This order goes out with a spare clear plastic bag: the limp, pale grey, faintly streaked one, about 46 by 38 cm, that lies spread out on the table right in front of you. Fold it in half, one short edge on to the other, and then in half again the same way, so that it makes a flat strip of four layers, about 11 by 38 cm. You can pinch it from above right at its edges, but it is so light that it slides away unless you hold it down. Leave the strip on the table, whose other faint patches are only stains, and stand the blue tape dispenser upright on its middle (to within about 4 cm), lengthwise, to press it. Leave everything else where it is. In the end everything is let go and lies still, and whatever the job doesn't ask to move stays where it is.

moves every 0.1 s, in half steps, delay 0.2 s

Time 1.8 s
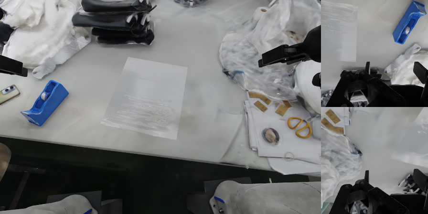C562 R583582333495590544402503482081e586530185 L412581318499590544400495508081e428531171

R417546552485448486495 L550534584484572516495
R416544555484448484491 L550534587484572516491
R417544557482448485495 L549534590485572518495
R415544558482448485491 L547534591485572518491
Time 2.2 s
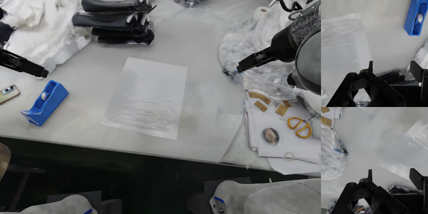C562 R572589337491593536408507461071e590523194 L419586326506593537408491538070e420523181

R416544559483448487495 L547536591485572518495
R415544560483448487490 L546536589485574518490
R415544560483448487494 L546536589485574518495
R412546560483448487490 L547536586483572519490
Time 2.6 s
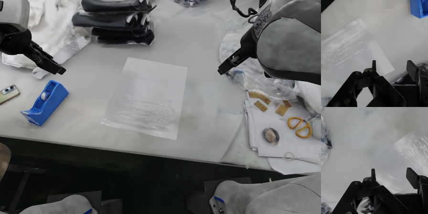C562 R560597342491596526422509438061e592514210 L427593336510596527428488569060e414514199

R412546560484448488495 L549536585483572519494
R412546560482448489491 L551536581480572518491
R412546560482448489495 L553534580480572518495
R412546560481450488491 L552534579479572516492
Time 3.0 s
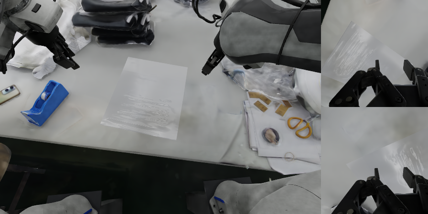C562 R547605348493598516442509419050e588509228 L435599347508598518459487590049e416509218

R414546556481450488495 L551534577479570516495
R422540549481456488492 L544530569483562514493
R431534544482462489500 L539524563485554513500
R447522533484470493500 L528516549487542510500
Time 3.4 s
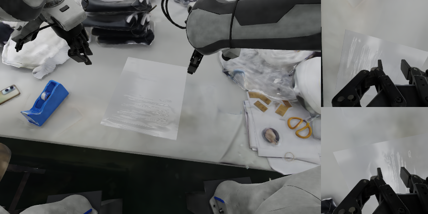C562 R535613355497600508464507407040e581507245 L443606357504600508495492600040e424508236

R459512526488478495500 L521506536488532507500
R475500517492486498500 L512498521490520503500
R484492509493492500500 L508492509494512501500
R490488503494496501500 L505488504495506499500
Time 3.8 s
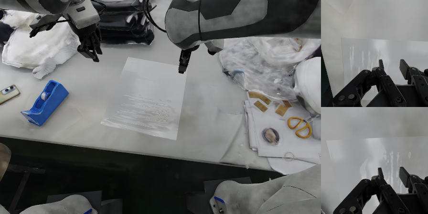C562 R528619359500600503478503402037e574509256 L447610364499600503515497599036e430509247

R493488500496496500500 L504488500495504499500
R495488499 L505488497
R494490497 L503490498
R495490499 L504492500
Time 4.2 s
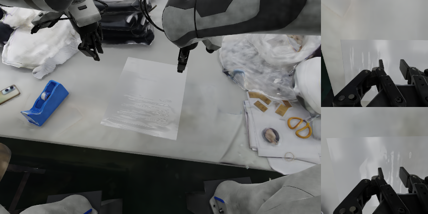C562 R527619360501600502480502402037e573509257 L447610365499600502518498598036e431510249

R495494499 L503496501
hold
hold
hold
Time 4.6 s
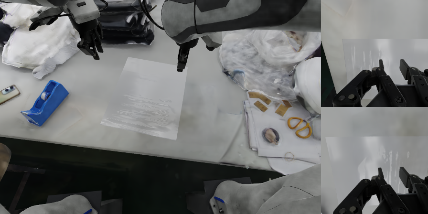C562 R527617360501600501481501402037e573509258 L447609365499600500519500598036e432510249

hold
hold
hold
hold
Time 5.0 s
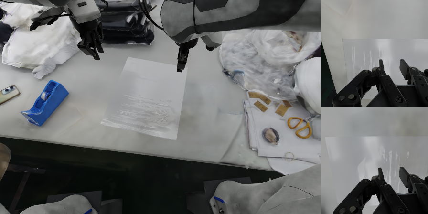C562 R526618360501600500481501402037e573509258 L448609365499600500519500598036e432510250

R499510514
R499520526
R498542552
R497562575
R499586607
R499604632
R498614646
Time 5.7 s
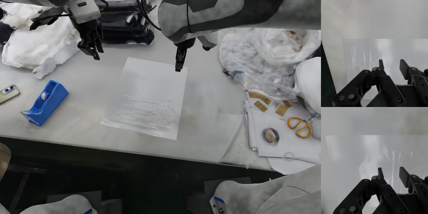C562 R525622365501600500482500402037e570512264 L448609365499600500519500598036e432510250

R496620654
R495620657
R494618658503502501500
R493614656
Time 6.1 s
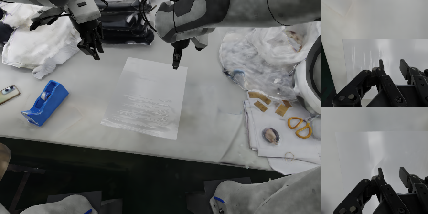C562 R525638382501600499481499402037e562521281 L448609365499600500519500598036e432510250

R490612656
R490598639
R490588623
R492564595
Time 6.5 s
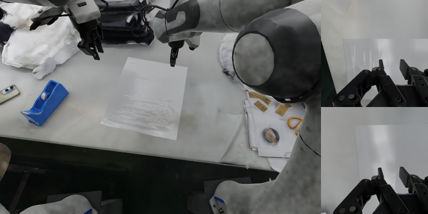C562 R525654402501600500481500402037e556536299 L448609365499600500519500598036e432510250

R493544573
R496522549
R497508532
R500500521
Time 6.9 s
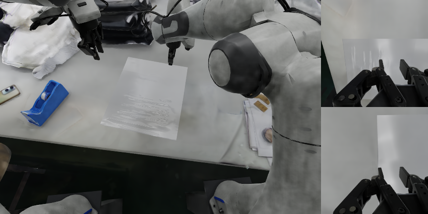C562 R524665414501600500481500402037e554551308 L448609365499600500519500598036e432510250

R502498512
R505498509
R506500506
R506502506
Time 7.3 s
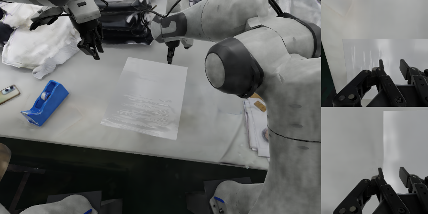C562 R523665416501600500481501402037e554554310 L448609365499600500519500598036e432510250

R504504502
R501502502
hold
hold
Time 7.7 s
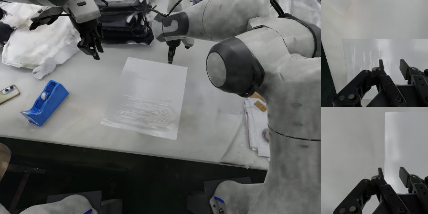C562 R524665417500600500480500402037e555554310 L448609365499600500519500598036e432510250

hold
hold
hold
hold
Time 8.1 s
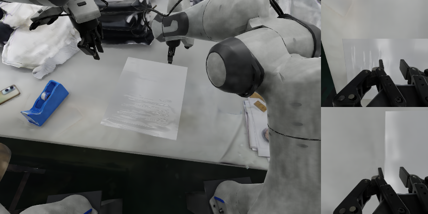C562 R523665417500600500480500402037e555555311 L448609365499600500519500598036e432510250

R497512495
R495524491
R495526491
R494528494
R496526498
R496524500
R495522503
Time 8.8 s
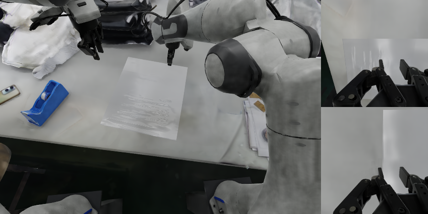C562 R523669415500600498481498402037e555556311 L448609365499600500519500598036e432510250

R494522506
R495522507
R495522507
R496516509
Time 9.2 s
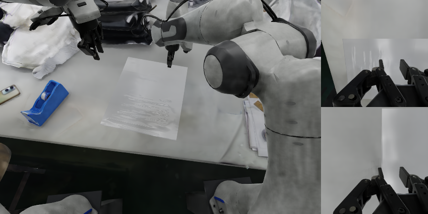C562 R523672415500600498481498402037e554557312 L448609365499600500519500598036e432510250

R496510509
R496504509
R494502510
R494502510
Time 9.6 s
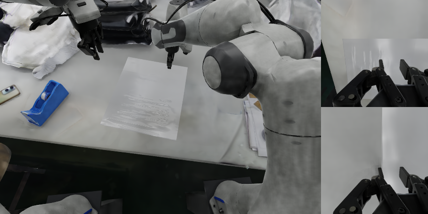C562 R523673414501600498481498402037e554558312 L448609365499600500519500598036e432510250

R496502509
R497504506504500500463
R499504503502500499463
R500504500502500499466
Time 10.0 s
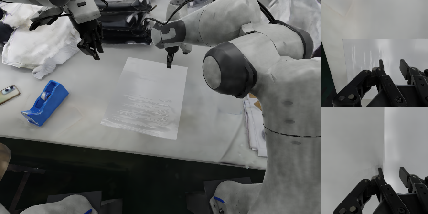C562 R522673416500600499481499402036e554558312 L448609365499600500519500598036e432510250

R500502500502500499476
R502502499502500499485
R502502496499500498492
R504500495499500498492
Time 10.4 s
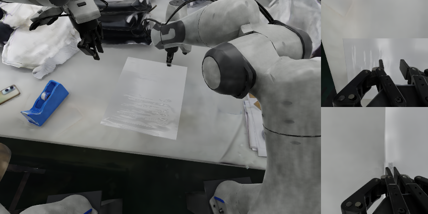C562 R522674416500600500481500402009e554558312 L448609365499600500519500598036e432510250

R504500495499500498492
R504500495
R504500495
R504500495
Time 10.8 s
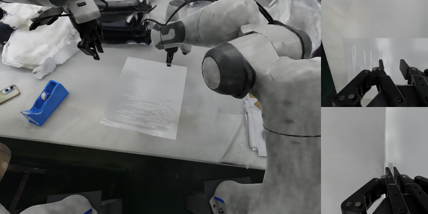C562 R522674416500600500481500402009e554558312 L448609365499600500519500598036e432510250

R504500495
R502498496
R503498498
R503498498
R503498498
R503498498
R503498498
R503498498
R502498496
R502498496
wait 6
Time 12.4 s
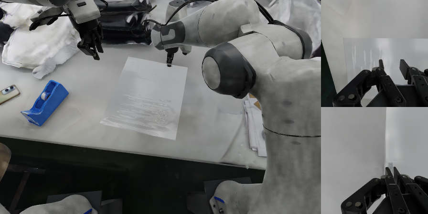C562 R522674416500600500481500402009e554558312 L447609365499600500519500598036e432510250

hold
R498482497
R496466493
R494434481
R492406470
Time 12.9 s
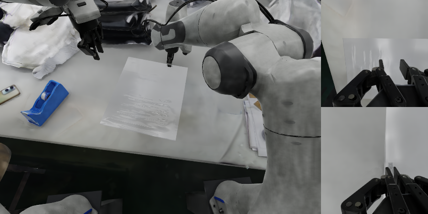C562 R522673415501600500481500402009e554557311 L448609365499600500519500598036e432510250

R489380453
R489364437
R487360420
R487362408
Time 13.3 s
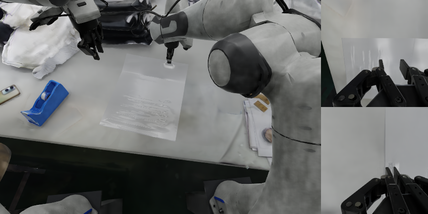C562 R521662412501600500481500402009e555549307 L448609365499600500519500598036e432510250

R487372397
R485380389
R483394378
R481406370
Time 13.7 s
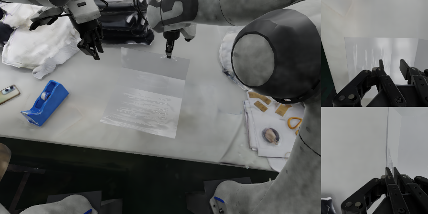C562 R518642400501600500481500402009e557533295 L448609365499600500519500598036e432510250

R477424359
R474438354
R471452348
R471462348
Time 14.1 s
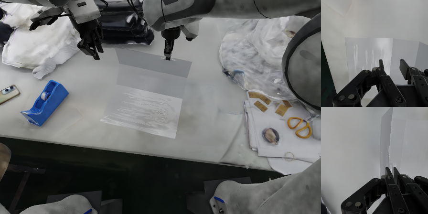C562 R515629382502600499481499402009e561520281 L448609365499600500519500598036e432510250

R470478351506500503492
R469492357507500505492
R468516364509500504492
R468534371509500504492
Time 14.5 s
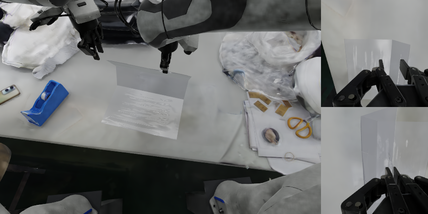C562 R512625358503600496481497402009e566512265 L448609365499600500519500598036e432510250

R468550380510500506492
R468560387510498506492
R466570397508500507492
R466578404508500507492
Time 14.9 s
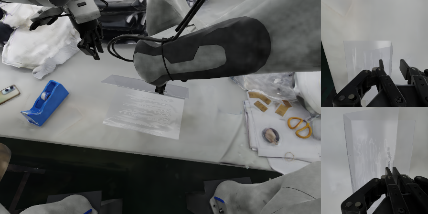C562 R508632336503600496481497402009e569509255 L448609365499600500519500598036e432510250

R466588416508500507492
R463598424508500507492
R464604442507500508492
R463612455506500506492
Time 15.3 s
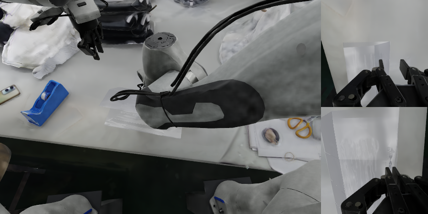C562 R506646318503600498481498402009e569509252 L448609365499600500519500598036e432510250

R463602475504500507492
R460592491504500507492
R461572504504500507492
R460556511504500507492
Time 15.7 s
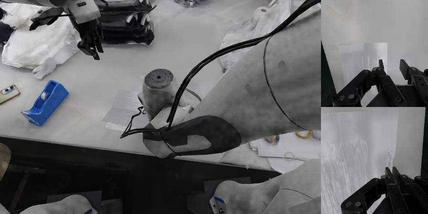C562 R506662307503600499481499402009e563511257 L448609365499600500519500598036e432510250

R462532517504500507492
R462514522504500507492
R462502526504500507520
R463496528504500507520
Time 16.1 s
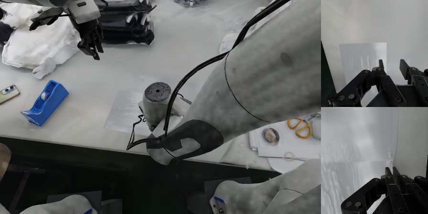C562 R506671305503600498481499402009e558514264 L448609365499600500519500598036e432510250

R461496529504500507519
R461496529504500507510
R467498523503500505500
R478502515
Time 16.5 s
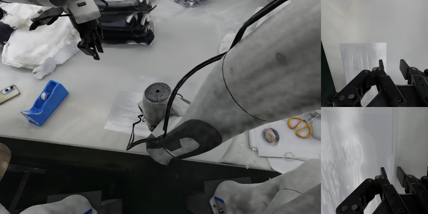C562 R505671306502600499481500402028e557514264 L447609365499600500519500598036e432510250

R488504507
R496502500
hold
hold
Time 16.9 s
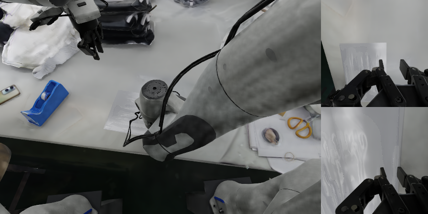C562 R501671309500600500481500402029e556515266 L447609365499600500519500598036e432510250

R501496497
R501496497
R501496497
R501496497
R502496499
R502496499
R502496499
R502496499
R502496499
R502496499
hold
R503498498
R503500498
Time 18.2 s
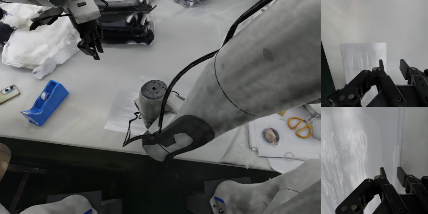C562 R501671309500600500481500402029e556515266 L447609365499600500519500598036e432510250

R505500497
R505500497
R506486499 L492508491
R508470502 L485518481
R525458520 L471536461
R544452537496500500500 L462550441
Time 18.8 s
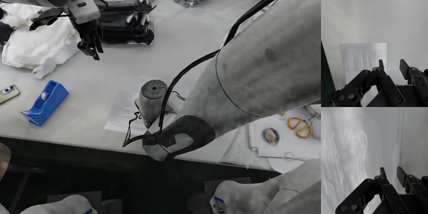C562 R501670309500600501481501402029e557514265 L447610365499600500519500598036e431510249

R574460568488500500487 L455568417
R594472591483498503487 L454582400
R596486616477498504482 L462596386
R587494632473496506491 L472604378
